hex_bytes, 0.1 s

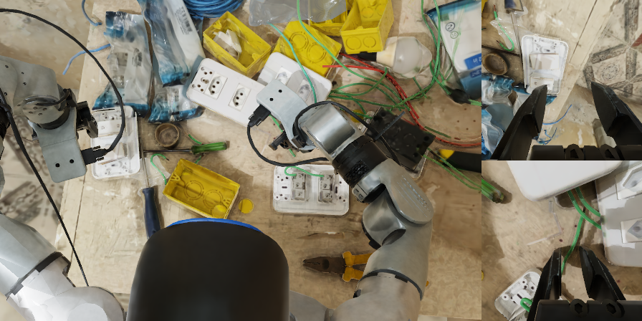R 76 870 315, -25 94 23, 70 1 71, 20. L -255 790 282, 0 100 -1, -96 0 -28, 50. Camera 883, 0 95 30, 100 0 0

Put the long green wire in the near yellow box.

800800800800800800C5980080080080080080064A
